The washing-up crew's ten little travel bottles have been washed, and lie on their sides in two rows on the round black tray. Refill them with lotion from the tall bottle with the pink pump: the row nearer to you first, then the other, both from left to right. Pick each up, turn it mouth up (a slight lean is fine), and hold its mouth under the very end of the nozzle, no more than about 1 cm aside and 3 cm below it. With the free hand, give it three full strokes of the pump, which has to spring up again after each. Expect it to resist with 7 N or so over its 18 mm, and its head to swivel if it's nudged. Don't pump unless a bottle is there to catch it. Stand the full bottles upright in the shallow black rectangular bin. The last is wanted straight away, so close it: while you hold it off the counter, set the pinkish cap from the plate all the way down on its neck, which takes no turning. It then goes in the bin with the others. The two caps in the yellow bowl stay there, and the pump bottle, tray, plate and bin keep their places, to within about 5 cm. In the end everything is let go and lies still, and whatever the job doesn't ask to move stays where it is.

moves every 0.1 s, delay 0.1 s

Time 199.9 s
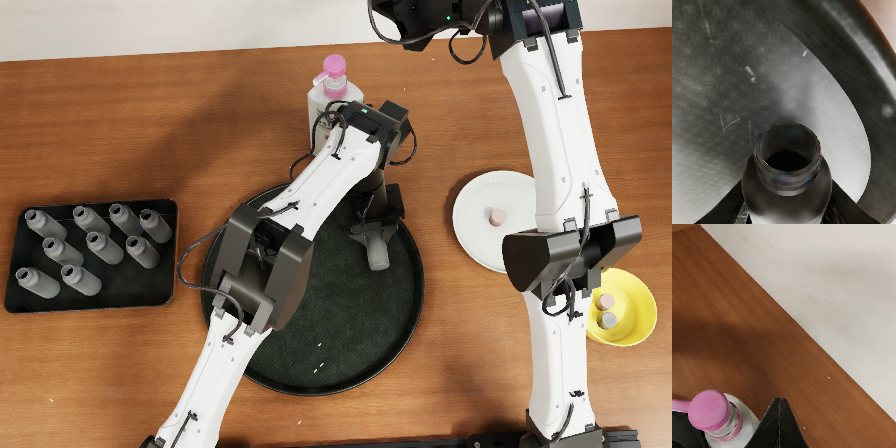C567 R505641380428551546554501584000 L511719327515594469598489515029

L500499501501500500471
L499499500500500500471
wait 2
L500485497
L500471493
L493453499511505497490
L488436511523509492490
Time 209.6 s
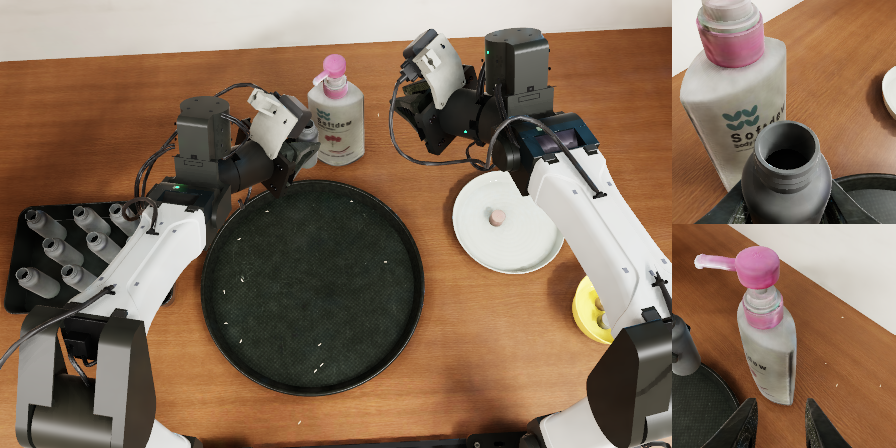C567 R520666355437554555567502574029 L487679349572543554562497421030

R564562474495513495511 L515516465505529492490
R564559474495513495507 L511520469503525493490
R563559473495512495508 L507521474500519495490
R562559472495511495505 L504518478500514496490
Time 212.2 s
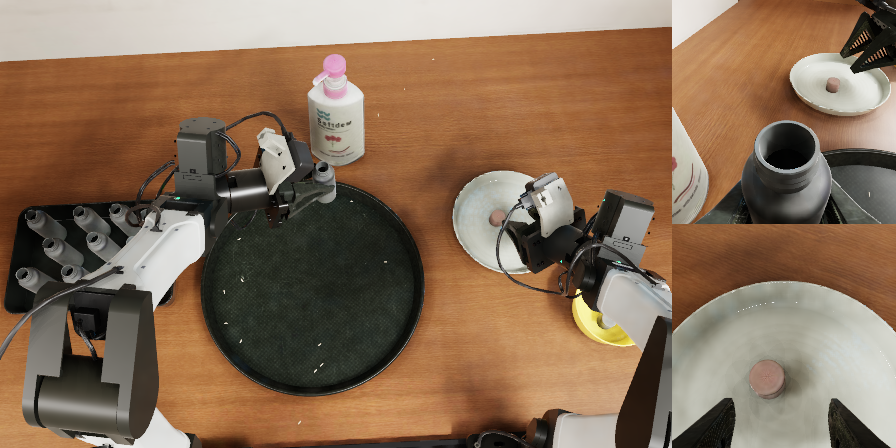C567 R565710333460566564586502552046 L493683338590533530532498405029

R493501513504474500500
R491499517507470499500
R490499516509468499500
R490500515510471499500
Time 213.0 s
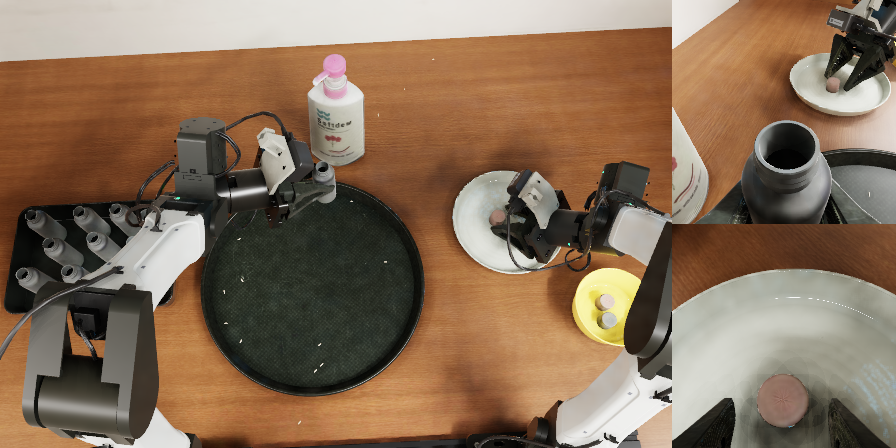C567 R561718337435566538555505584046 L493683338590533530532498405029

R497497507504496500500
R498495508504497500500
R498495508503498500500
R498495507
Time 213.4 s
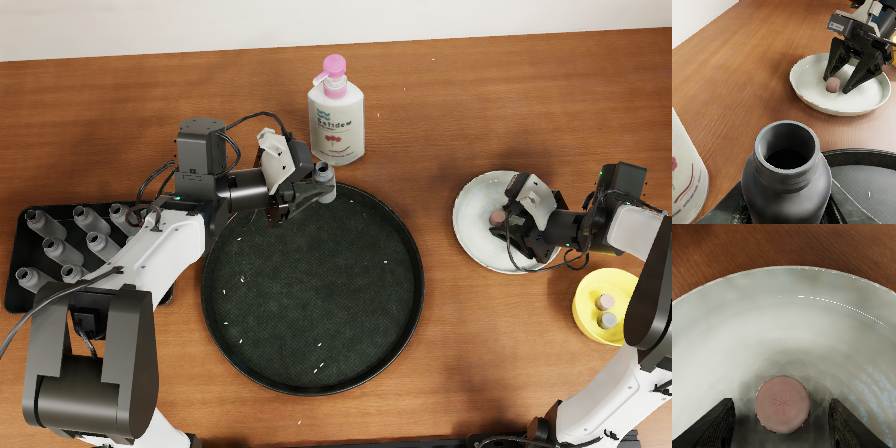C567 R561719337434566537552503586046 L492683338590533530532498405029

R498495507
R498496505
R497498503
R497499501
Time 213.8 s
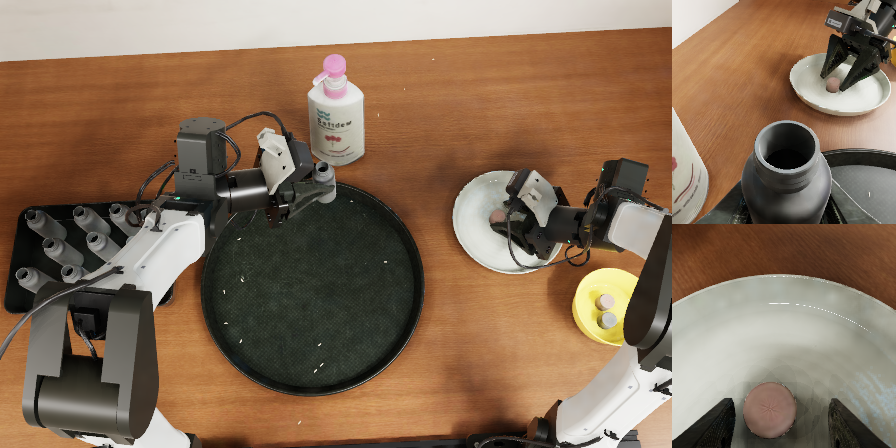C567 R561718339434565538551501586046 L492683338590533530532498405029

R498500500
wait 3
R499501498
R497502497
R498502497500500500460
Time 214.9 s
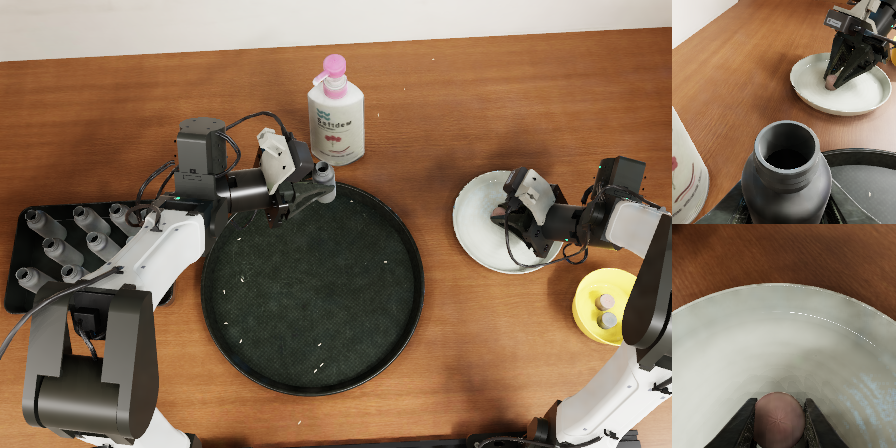C567 R560718339434564538550500586023 L492683338590533530532498405029

R499502495499500500478
R499502495
R499502496
R500486498
R500471499
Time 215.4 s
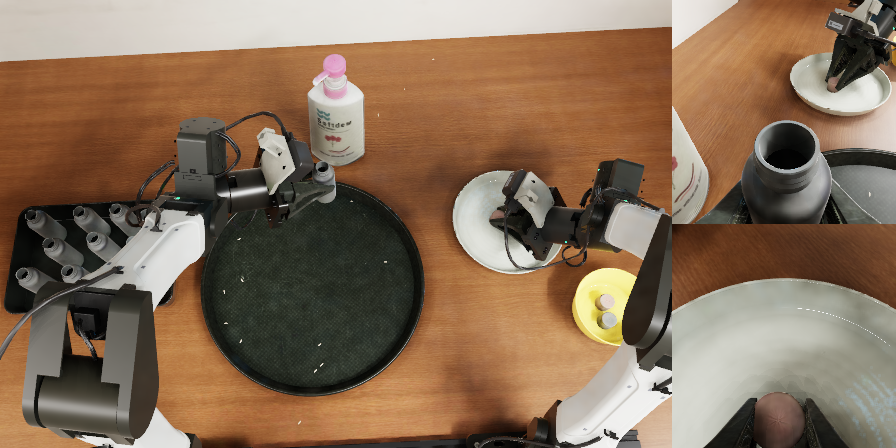C567 R560719338433565537550502587023 L492683338590533530532498405029

R489448504501497501490
R481428514506493502490
R462424521508487506490
R448429521508482510490
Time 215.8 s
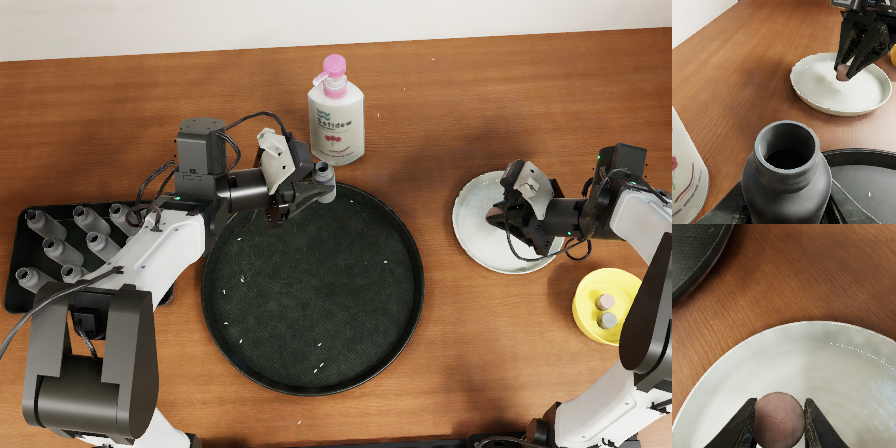C567 R553703337428564529544509590023 L492683338590533530532498405029

R437436518506479513490
R435440517505478515490
R434446517503478516490
R434448516503478516490
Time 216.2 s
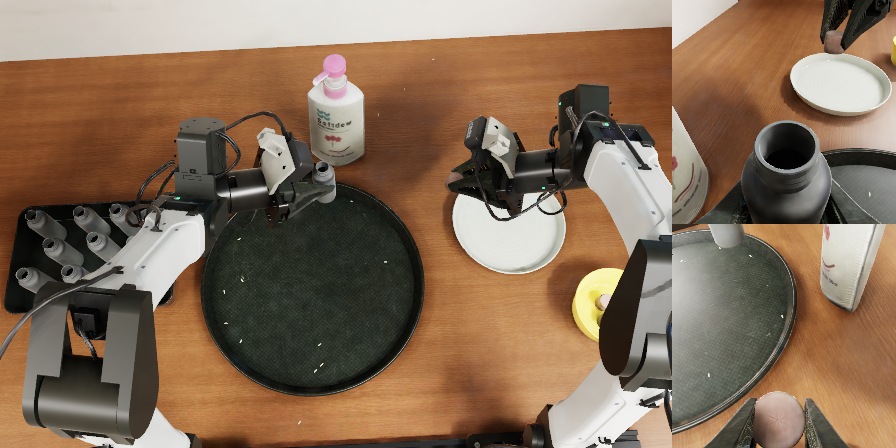C567 R534686340417554512522511597023 L492683338590533530532498405029

R433449514503479516490
R434449513504479516490
R437462506503482514490
R439476501504485512490
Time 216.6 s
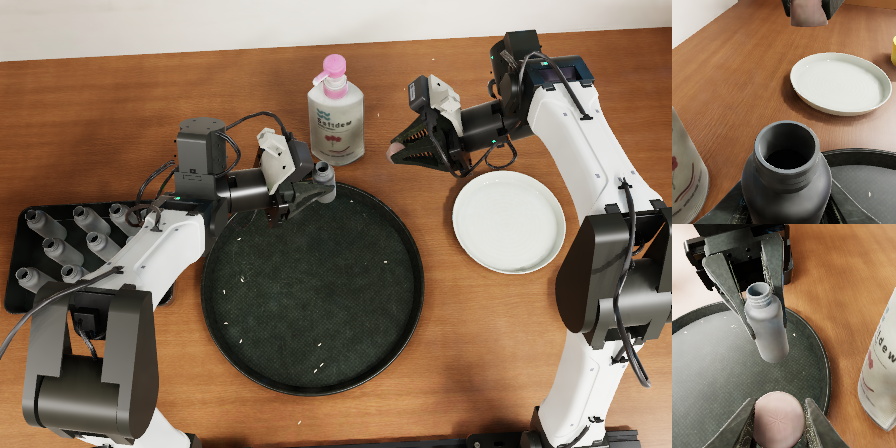C567 R508669343409540488492512599023 L492683338590533530532498405029

R449490494501490509490
R457497491499494506490
R472501493496498504490
R482504491492500501490
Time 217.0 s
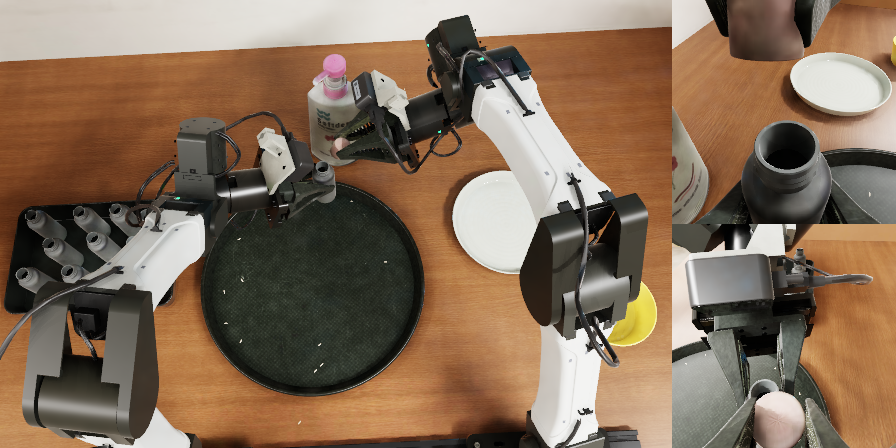C567 R493668341408534480481505598023 L492683338590533530532498405029

R492499494494501501490
R497494496496502501490
R500491498497501501490
R500489497
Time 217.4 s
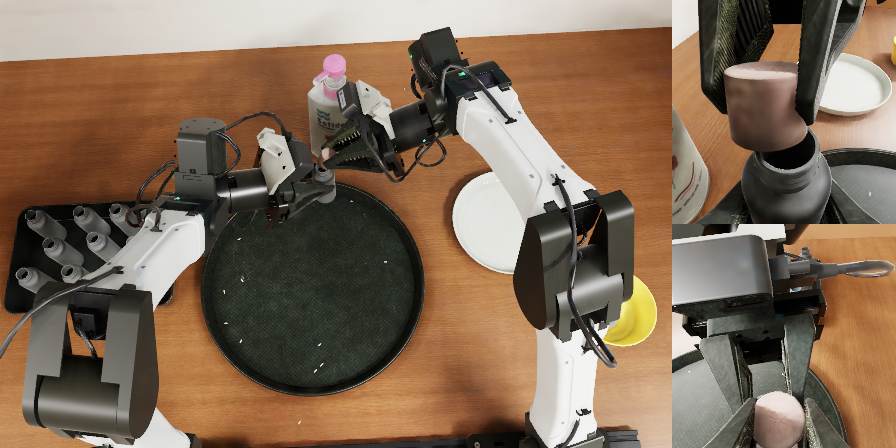C567 R490671340408533479481510598023 L492683338589533530533498405029

R500488498
R500488499
R500488500
R500488500
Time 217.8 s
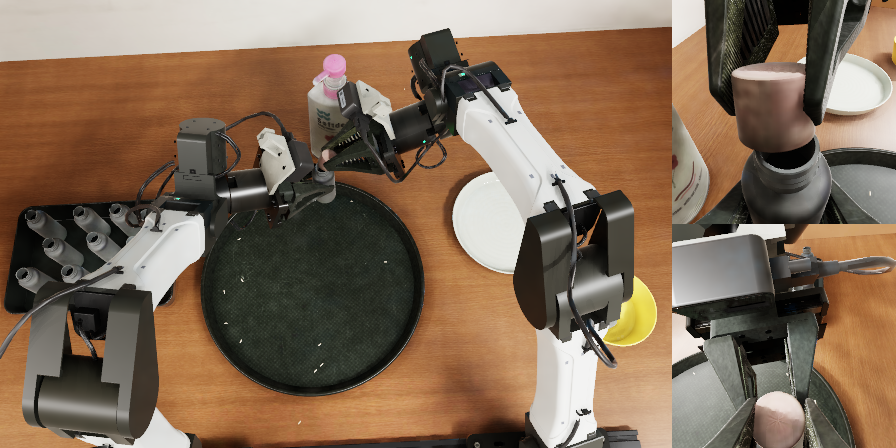C567 R490671339408532478481512597023 L492684338589533530533498406029

R500490500
R500492500
R500496500
hold
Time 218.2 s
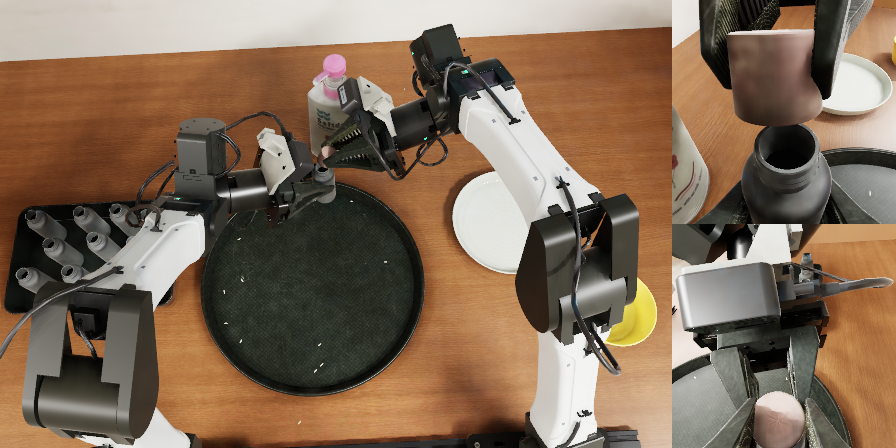C567 R490668339408532479481511598023 L492684338589533530533498406029

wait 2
R500504500
R499508499
R499510499
R499512497
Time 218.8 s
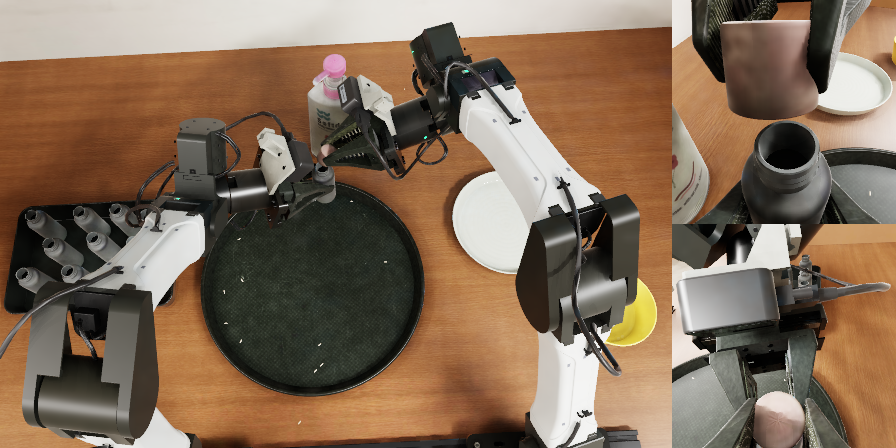C567 R490668339407532479481510598023 L492684338589533530533498406029

R500512496
R500509496
R500507497
R500507497
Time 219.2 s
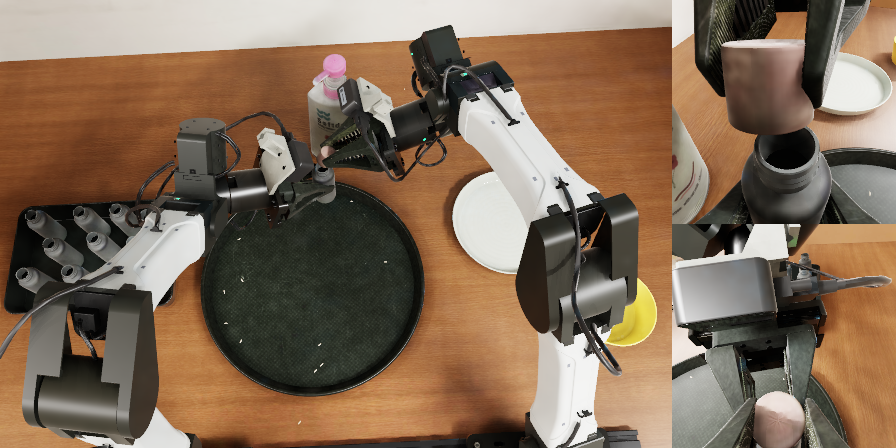C567 R490669339407532479481510598023 L492684338589533530533498405029

R500507497
R500506498
R500504499
R500502500
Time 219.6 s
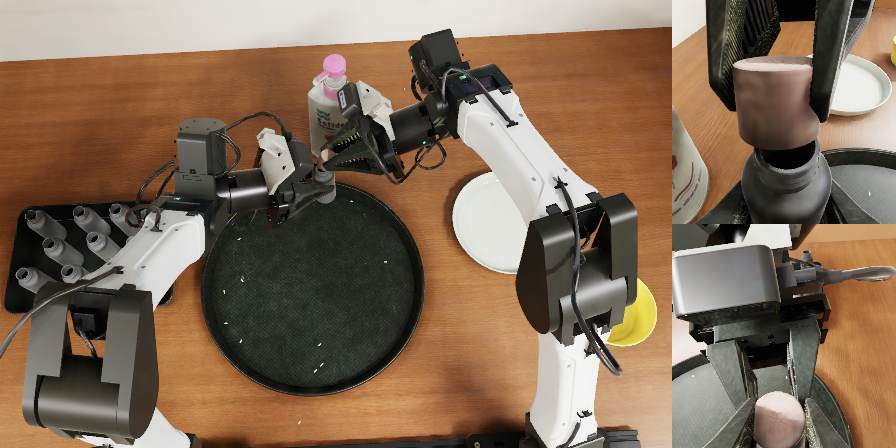C567 R490670339408532479481511598023 L492683338590533530532498405029

hold
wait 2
R500503499
R500504499
R500503499
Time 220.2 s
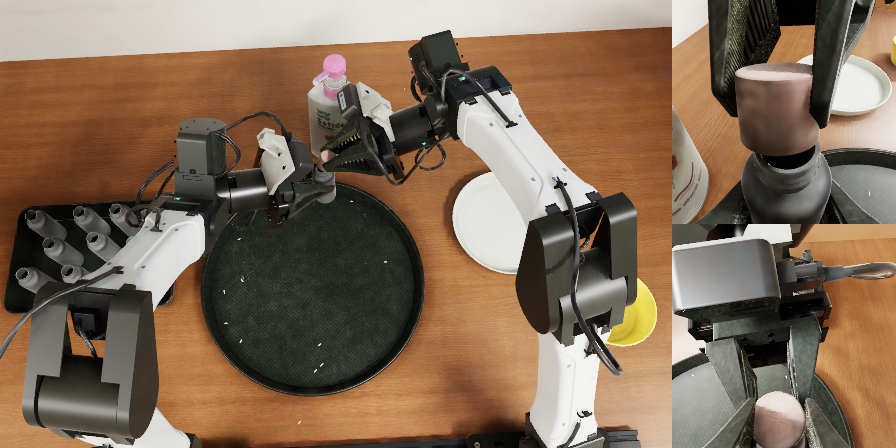C567 R490671339408532479481511598023 L492683338590533530532498405029

hold
hold
hold
R495500495500499499490
R490500491501498499490
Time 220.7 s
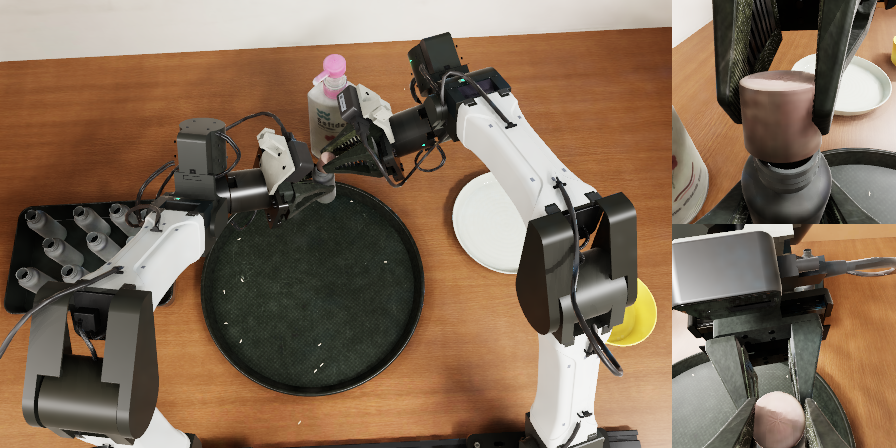C567 R490671338408532478481511598023 L492683338590533530532498405029

R491500493
R494500494
R493500498501500495490
R490500501503501491490
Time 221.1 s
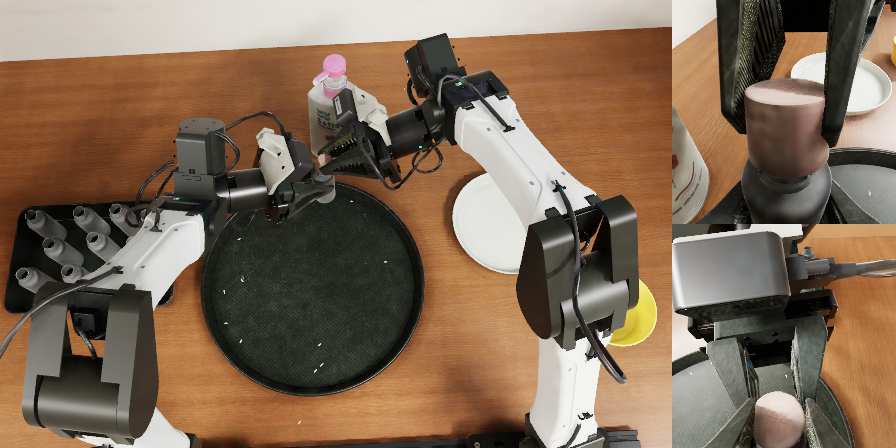C567 R489672338408533479481509598023 L492683338590533530533498405029

R490502503505501486490
R490503504506500484490
R492505503507499484490
R492506503508498485490
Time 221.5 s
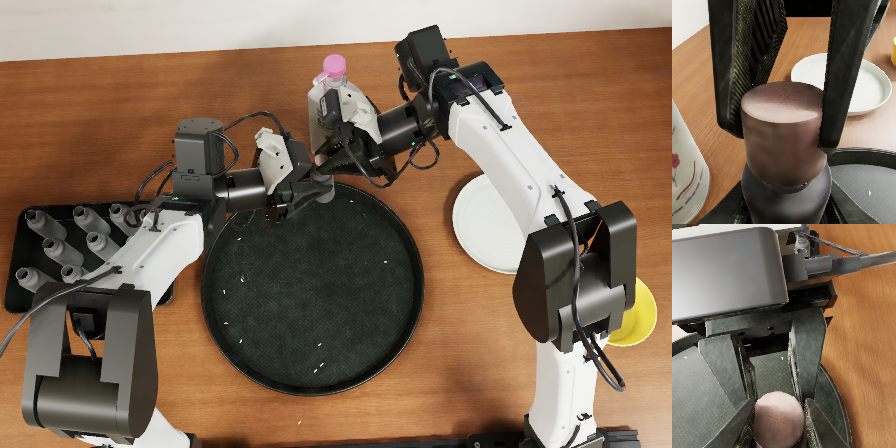C567 R488672338414548483485509598023 L492683338590532530533498405029

R494508502509498486490
R495510500508497486490
R498511500506497490490
R502512500504498494490
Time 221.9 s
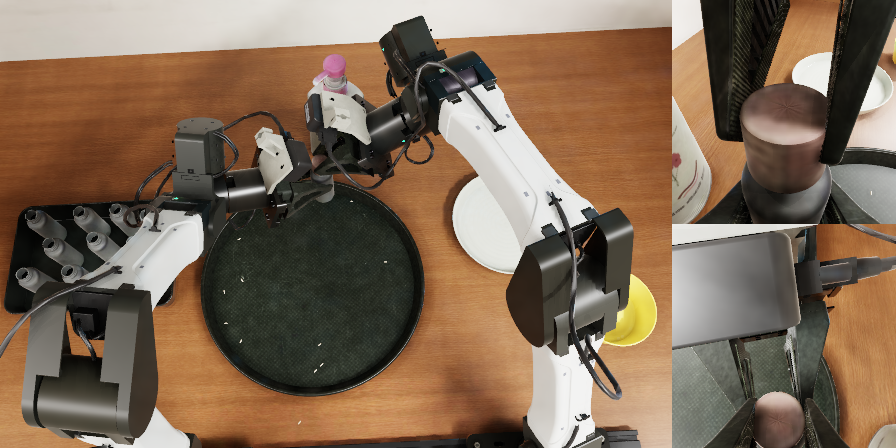C567 R487672338422561487485503599023 L492683338589533531533498406029

R502511500502498497490
R502510499500498497490
R501507500
R501506500
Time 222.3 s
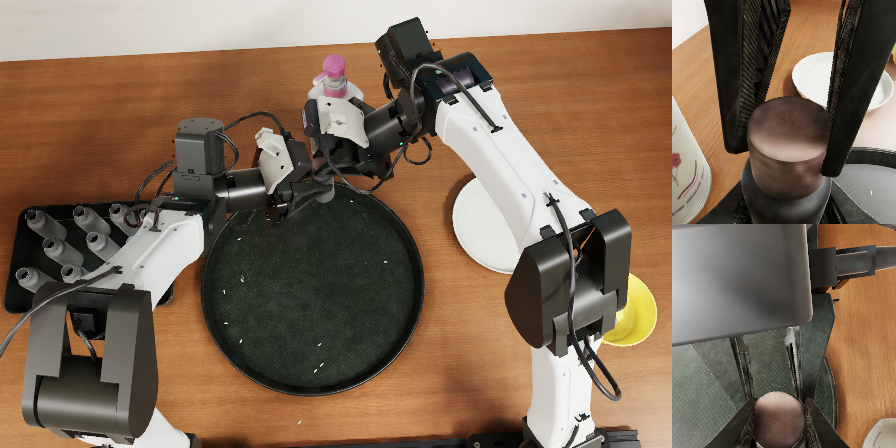C567 R488674338424564487484501599023 L492683338589533531533498406029

R500506500
R500506501
R500505501
R499505501
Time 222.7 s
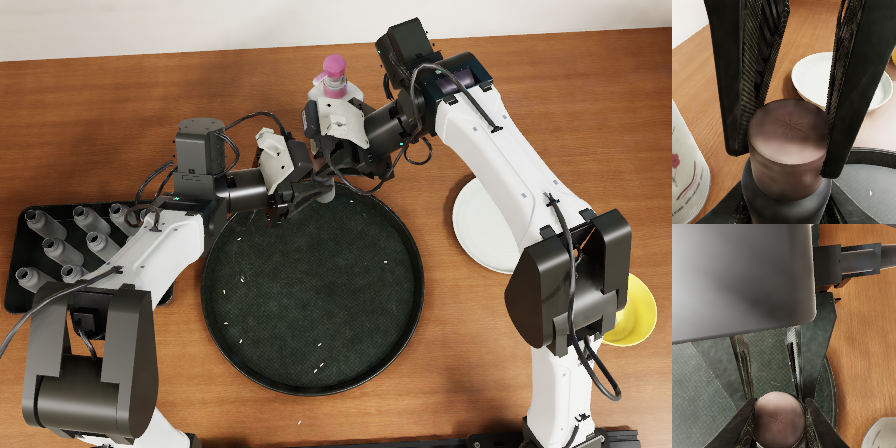C567 R488674337424564487484500599023 L492683338589533530533498406029

R499504502
R499504502
R499504501
R499504501
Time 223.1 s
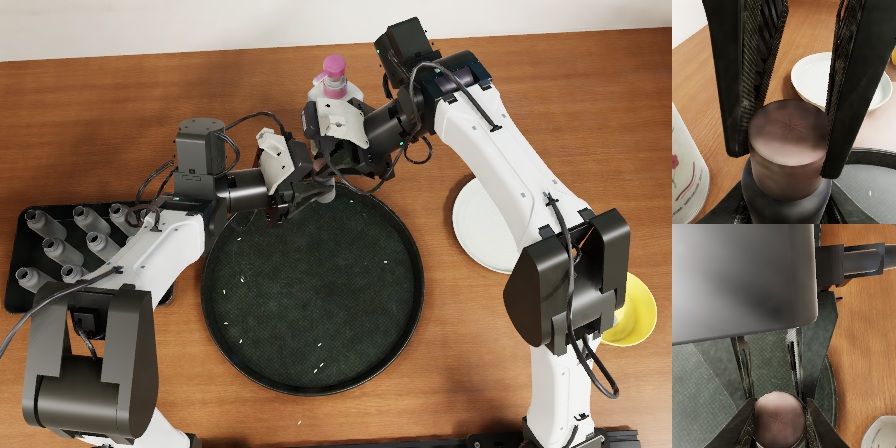C567 R488674337425565487483501599023 L492683338590533530533498405029

R499503500
hold
hold
hold
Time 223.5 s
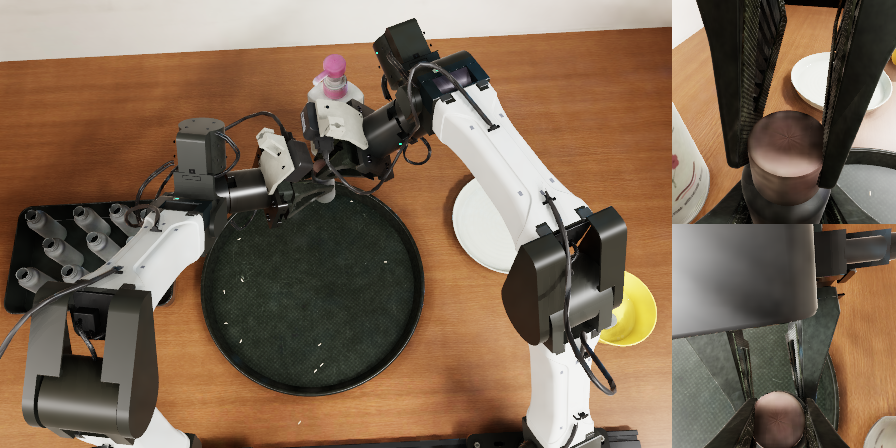C567 R488675337425565486483501599023 L492683338590533530533498406029

R500499500500500501525
R500499500500500501525
R500499500500500501520
hold
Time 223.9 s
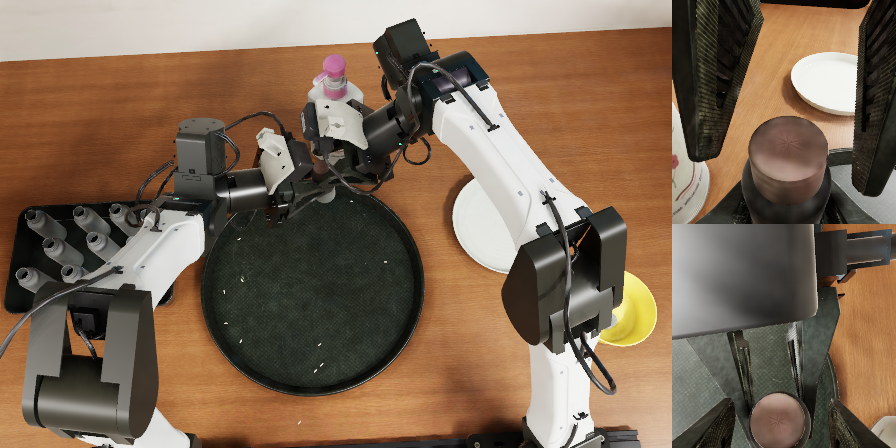C567 R488675337425565486483501599046 L492683338590533530533498406029

R510490502
R521481504500502500500
R536475514501507501500
R549473526504512502500
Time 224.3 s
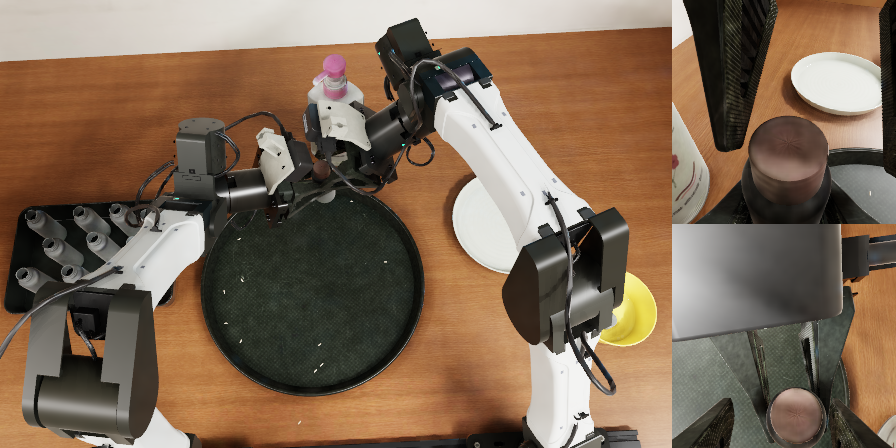C567 R490673336426565484483505598047 L492683338590533530533498406029

R551475527504514501500 L488500496499494501490
R545473522505513501500 L476502492499489501490
R532472514505510501500 L454504483498479502490
R524472509505508501500 L438504476496472502490
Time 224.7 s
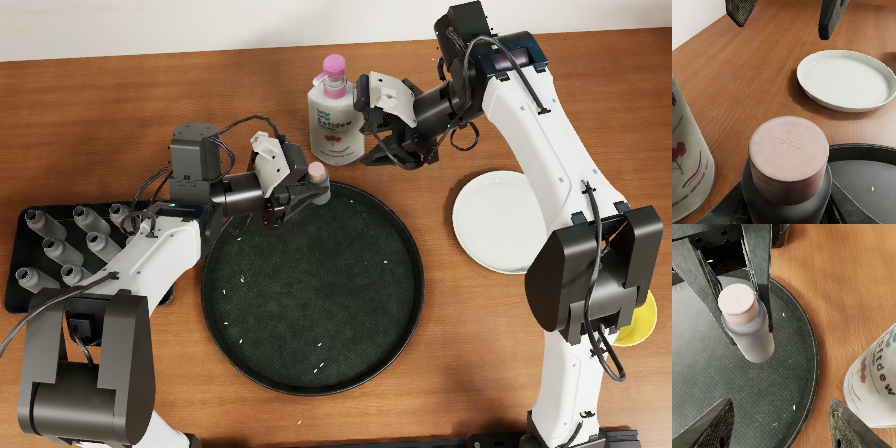C567 R505672345424565494497506600047 L488684337587533536538498408029

R516474504505505501500 L429505473495467502490
R510476502505504501500 L426507473495464502490
R509476501505503500500 L424511472495463502490
R509477501505503500500 L424512472495463502490
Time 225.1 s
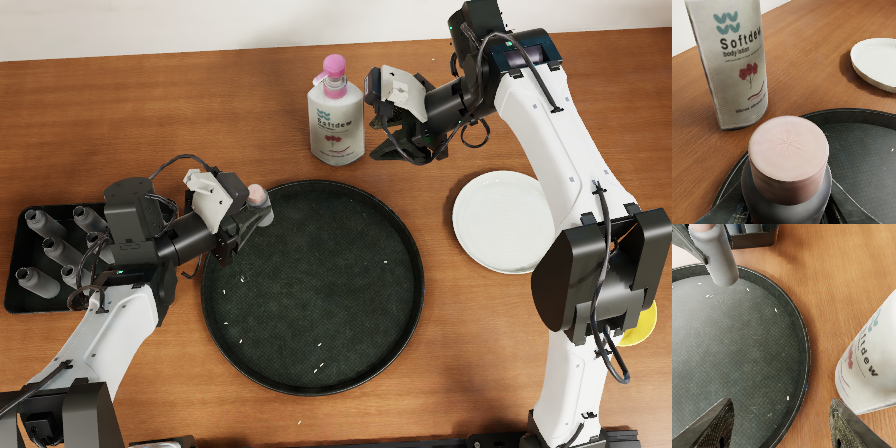C567 R507671346424565496499505600047 L466684329569536562567498426030

R508477501505503500500 L424513472495463502490
R508478501505503500500 L425515470494464502490
R507481501504503500500 L425517468493464501490
R505489501 L425517468494464501490
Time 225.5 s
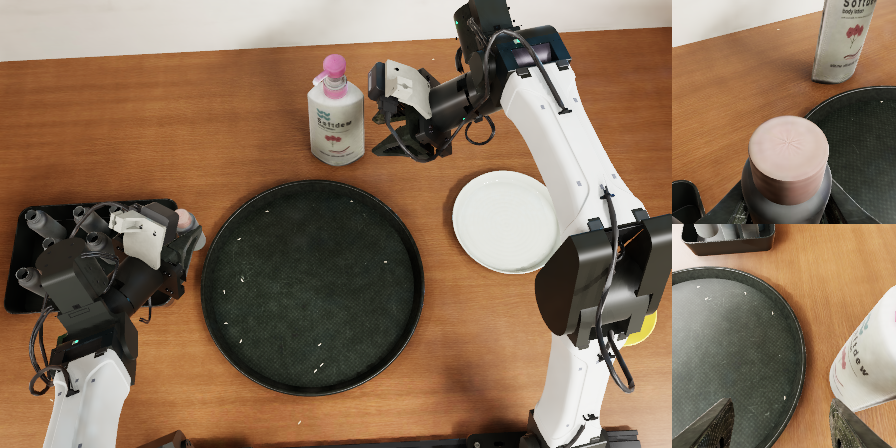C567 R508667346424564499501502600047 L440685320538540584591498459030

R503498500 L429521469494465501490
R502504500 L432527470494467501490
R501504501 L451542477494475500490
R501504500 L467552485495483500490
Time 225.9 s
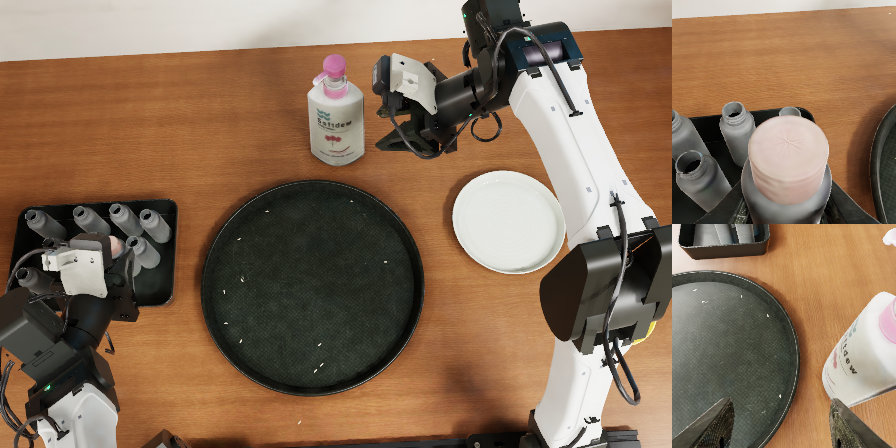C567 R509664347424565501502500600047 L416689312504542591600500496029

R500503500 L486559492494490497490
R500503500 L496556494494494496490
R500503500 L501542496495496496490
R500503500 L503533496495498496490
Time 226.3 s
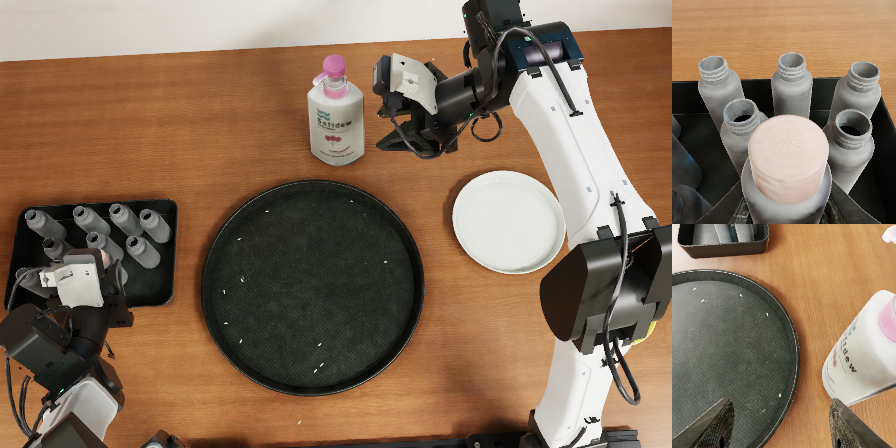C567 R509664347424565501502500600047 L408702312494542590600502506029

R500503500 L505522495496499496490
R500503500 L507515494496499497490
R500503500 L507510494497499498490
R500503500 L506509494
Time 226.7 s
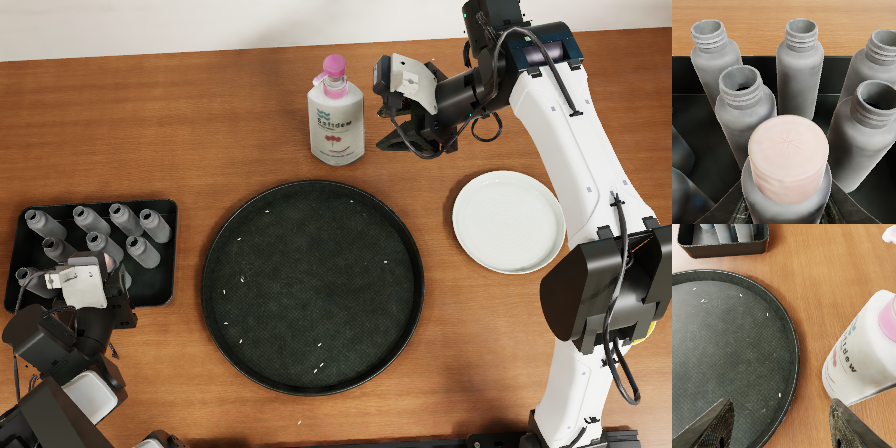C567 R509664347424565501502500600047 L408707312493545589600500507030

R500503500 L506508494
R499502500 L506508494
R499503500 L505507495
R500503500 L503504497
